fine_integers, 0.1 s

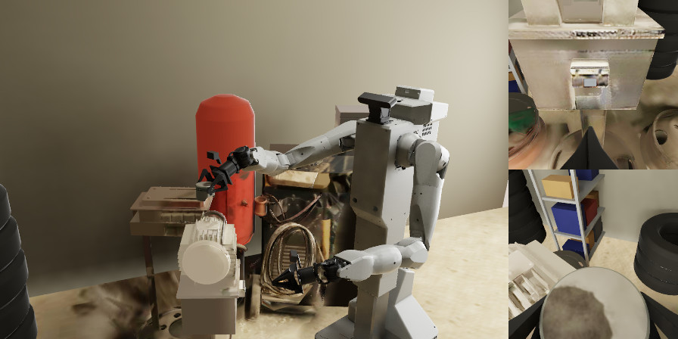R 922 -126 1410, 93 10 -36, 8 -99 -7, 68. L 817 160 1113, 77 -59 -26, -61 -79 -1, 0. Base. Camera 1705 1188 2038, -57 -74 -34, -79 61 0
92203,-12646,141047,-25051,-368,-17191,6815,81720,16013,111310,21024,-7213,16202,0,0,0,0

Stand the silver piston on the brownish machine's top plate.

91171,-14943,139840,-25164,-137,-17174,3564,81720,16012,111309,21017,-7219,16217,0,0,-1,3
